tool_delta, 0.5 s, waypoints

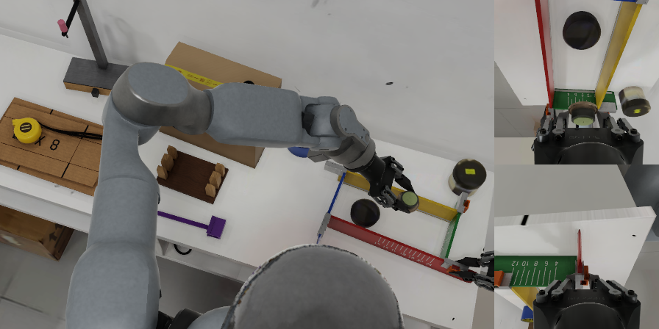R 446 1243 369, -65 71 28, -40 0 -92, 21. L 341 1164 492, 67 71 -22, 32 -1 95, 46. Camera 1300, 0 90 44, 100 0 0

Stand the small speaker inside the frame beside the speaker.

R500500500500500500479 L507488564508499507493
